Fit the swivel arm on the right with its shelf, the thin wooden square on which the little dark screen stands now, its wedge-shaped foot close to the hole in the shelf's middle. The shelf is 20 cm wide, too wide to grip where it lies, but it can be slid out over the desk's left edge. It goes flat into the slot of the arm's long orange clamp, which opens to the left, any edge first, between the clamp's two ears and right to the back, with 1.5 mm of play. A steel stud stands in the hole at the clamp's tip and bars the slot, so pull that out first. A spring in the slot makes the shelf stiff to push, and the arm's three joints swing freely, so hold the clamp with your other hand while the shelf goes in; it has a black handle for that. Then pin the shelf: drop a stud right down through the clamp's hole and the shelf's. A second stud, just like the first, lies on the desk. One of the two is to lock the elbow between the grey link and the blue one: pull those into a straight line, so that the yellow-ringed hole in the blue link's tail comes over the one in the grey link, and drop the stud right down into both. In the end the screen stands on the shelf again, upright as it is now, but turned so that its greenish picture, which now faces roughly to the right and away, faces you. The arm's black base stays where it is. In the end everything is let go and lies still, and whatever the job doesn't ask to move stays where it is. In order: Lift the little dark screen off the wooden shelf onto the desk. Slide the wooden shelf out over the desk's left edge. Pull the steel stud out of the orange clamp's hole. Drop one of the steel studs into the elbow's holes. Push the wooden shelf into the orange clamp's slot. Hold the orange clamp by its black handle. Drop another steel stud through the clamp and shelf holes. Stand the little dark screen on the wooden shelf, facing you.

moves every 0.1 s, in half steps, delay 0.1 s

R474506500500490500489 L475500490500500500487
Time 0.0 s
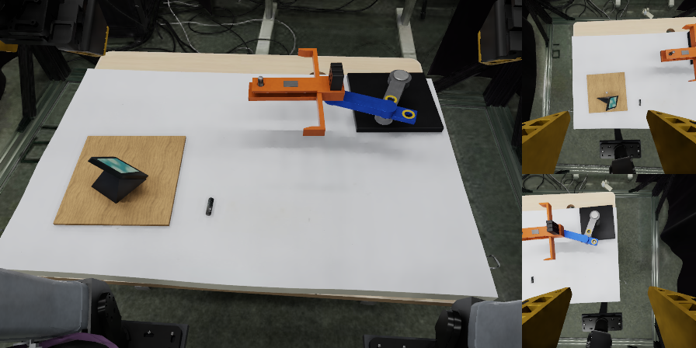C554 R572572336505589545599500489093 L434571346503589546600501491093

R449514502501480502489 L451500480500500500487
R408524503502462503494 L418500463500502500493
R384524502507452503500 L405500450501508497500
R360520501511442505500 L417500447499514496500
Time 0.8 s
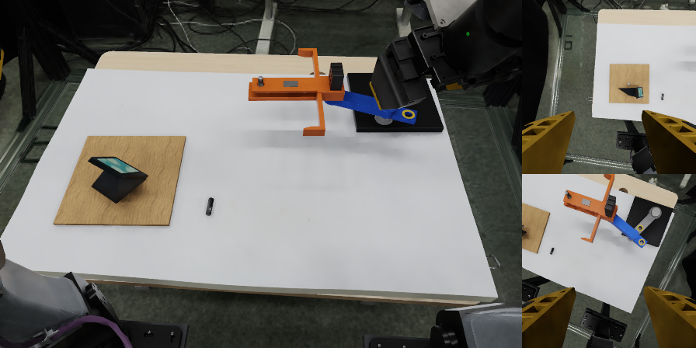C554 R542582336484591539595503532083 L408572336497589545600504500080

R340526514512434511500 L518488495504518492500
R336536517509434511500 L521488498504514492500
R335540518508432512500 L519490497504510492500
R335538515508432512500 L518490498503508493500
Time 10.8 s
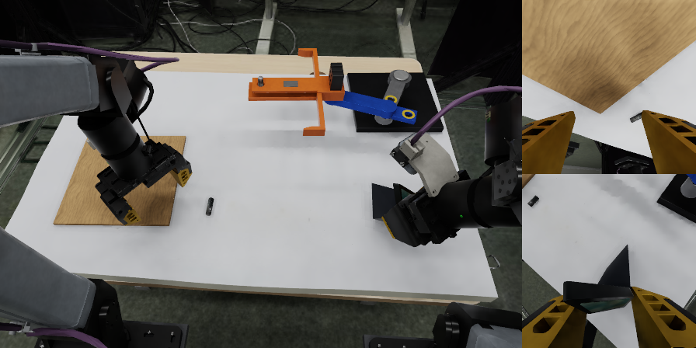C554 R545624319465583543582505557048 L451636332515599497572491569080

R501496502
R501496502
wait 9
R500504500496500501490 L499506498497500499500
R502512499491500501490 L497512495493500500500
R502518496487500502490 L495520492490500499500
R501524494483498504490 L495522492488500500500
R501520494485498503490 L496514493493500500500
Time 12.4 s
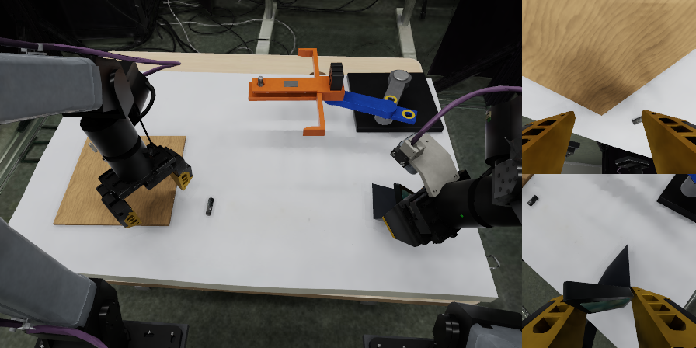C554 R546625318465584542582506557048 L451638331515599493572494569080

R501518494488498503490 L495512496494500499500
R499516496488498503490 L495512496494500499500
R499514496489498502490 L495514496493500500500
R498512497491498501490 L493516497493502500500
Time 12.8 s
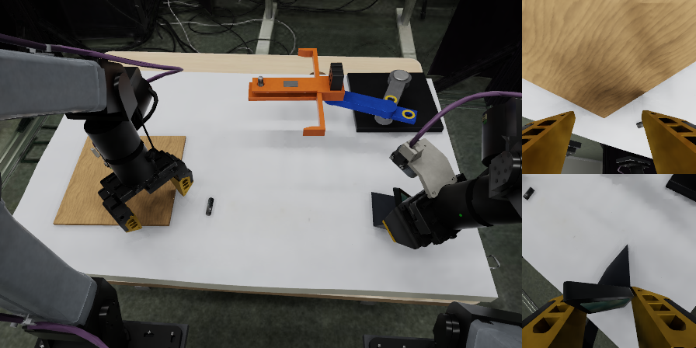C554 R546628318464586536582511556048 L451640330515598489572497569080

R498508497494498502490 L492516496493500500500
R498506497 L492512498494500499500
R498506497 L493508500
R498506497 L494504502
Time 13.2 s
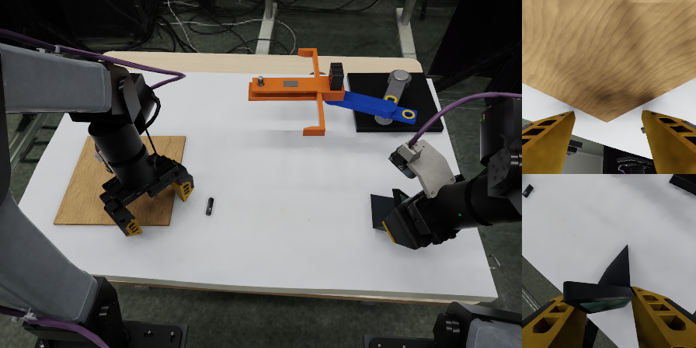C554 R546628318463586535582512557048 L451643329514598485572500569080

R498504497 L495502503
R499504496 L495502503
R498504494 L495502503
R498504494 L495502503
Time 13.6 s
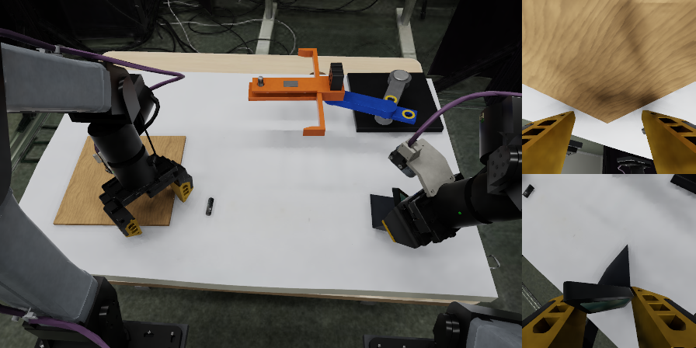C554 R546628318463586534581512557048 L450643329514598484572500570080

R499504496 L498502504
R499504496
R499504496
R499504496
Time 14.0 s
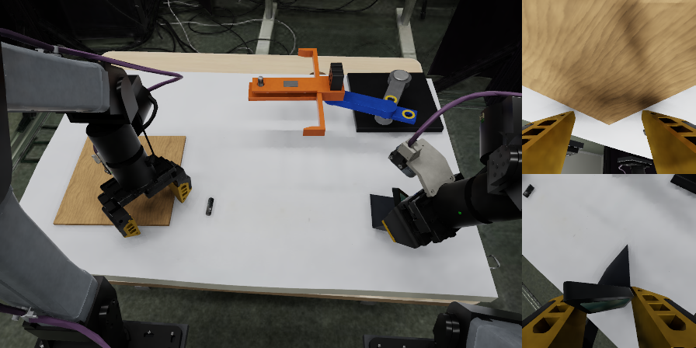C554 R546628318463586534581512557048 L450643329515598484572501569080

R499504496
R499504496
R499504496
R499504496
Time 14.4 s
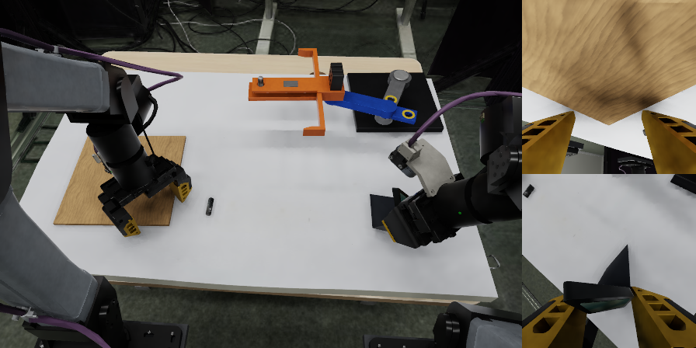C554 R546628318463586534581512557048 L450643329515598484572500569080

R498504497
R499504496
R499504496
R498504497
R499504498
R501504497
R501504497
R499504496
R499504498
R499504498
R501504497
R500502500500500500539 L494500509
R500500500500500500539 L488502518
R501500502500500500526 L481502529
R502496503 L479502538501498502500
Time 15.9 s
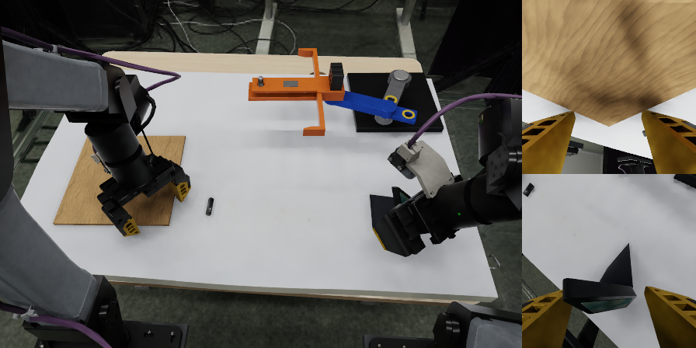C554 R546629318462586533581513557085 L449643330516597484572500570080

R502466506522500493500 L472502552502494503500
R504438509540500488500 L466504565505492504500
R503406512560500482500 L460504577506490506500
R503392512568500479500 L458504578508490504500
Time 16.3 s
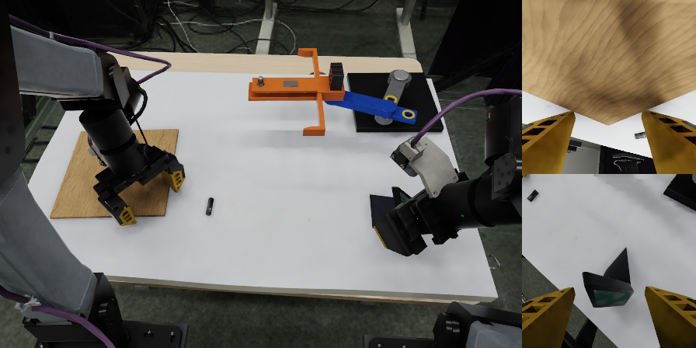C554 R546624318464583543581505558085 L446643335518597482569501573080

R482398519556500483500 L457504576507490507500
R461406528542502484500 L456504575507490507500
R433424566523510492460 L454504576505490508500
R424420607519524497460 L451504575504490507500
